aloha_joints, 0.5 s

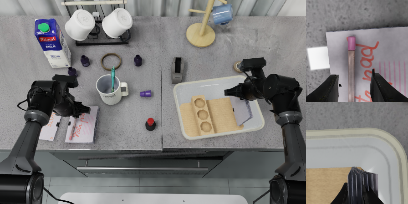R joints -6 93 -82 11 57 -13, 399 -289 121, 43 13 -89, 16 -98 -6, 9. L joints -4 93 -74 -3 64 3, 334 286 61, 16 -2 -99, -10 -99 0, 28. Camera -3 8 849, 44 0 -90, 1 -100 1
[-0.072, 1.615, -1.287, -0.048, 1.124, 0.054, 0.28, -0.108, 1.621, -1.440, 0.185, 0.998, -0.233, 0.09]

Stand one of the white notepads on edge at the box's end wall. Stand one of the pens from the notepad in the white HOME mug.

[-0.072, 1.615, -1.287, -0.048, 1.124, 0.054, 0.29, -0.116, 1.639, -1.423, 0.182, 1.024, -0.239, 0.00]
